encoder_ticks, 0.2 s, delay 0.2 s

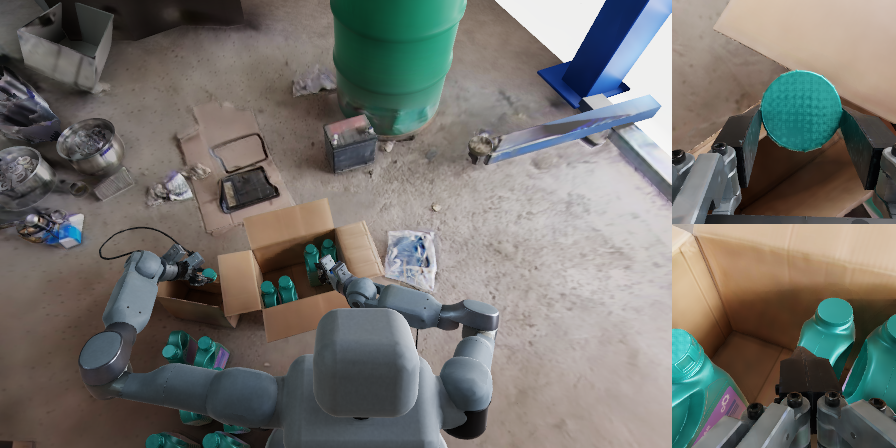R joints -17 66 -53 92 63 -20 28, 529 142 271, 61 56 -56, 67 -74 0, 0. L joints -23 -9 80 -69 -45 14 54, 470 529 305, 30 -32 -90, -73 -69 0, 48. Camera -105 27 1610, 52 2 -86, 1 -100 -2
1856,2795,1448,3100,2770,1818,2368,0,1787,1946,2962,1258,1533,2206,2664,48

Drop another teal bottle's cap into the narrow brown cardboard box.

1855,2795,1449,3100,2770,1817,2368,0,1844,1898,2990,1454,1538,1990,2760,5
